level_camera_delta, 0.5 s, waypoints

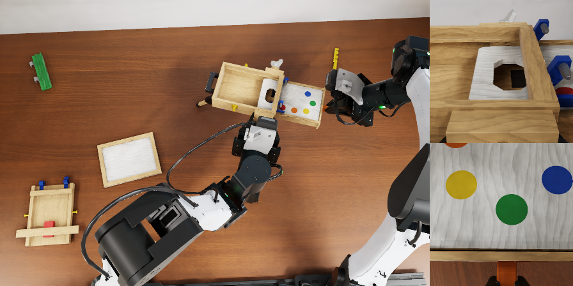R 271 744 380, -61 78 15, 24 0 97, 9. L 110 747 350, 25 12 96, 97 -2 -25, 44. Camera 896, 0 93 37, 100 0 0

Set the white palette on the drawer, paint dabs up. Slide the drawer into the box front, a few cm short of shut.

R485500505500500500491 L499500501500499500456
